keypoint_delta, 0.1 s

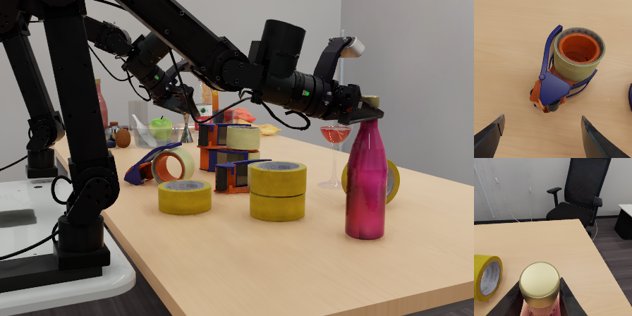R 210 86 855, 92 27 28, 30 0 -96, 31. L -120 131 1336, 63 67 40, 53 0 -85, 73. Camera 288, 0 18 98, 100 0 0

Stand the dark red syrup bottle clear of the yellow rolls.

R499503501507503471489503531 L512495499488511503490510494
